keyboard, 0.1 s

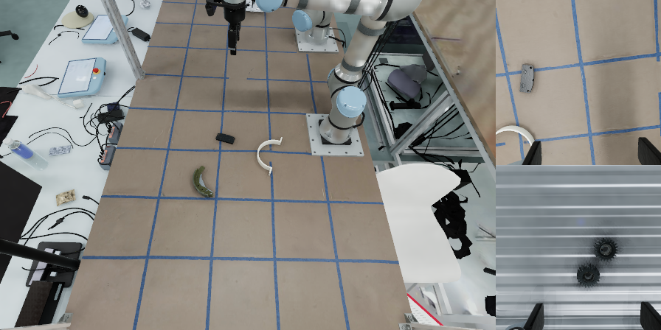R 23 986 1785, 0 100 1, 100 0 -5, 88. L -25 634 869, 1 100 -4, 12 4 99, 89. Camera 1007, 3 87 48, 100 -4 0

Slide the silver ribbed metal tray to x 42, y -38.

-
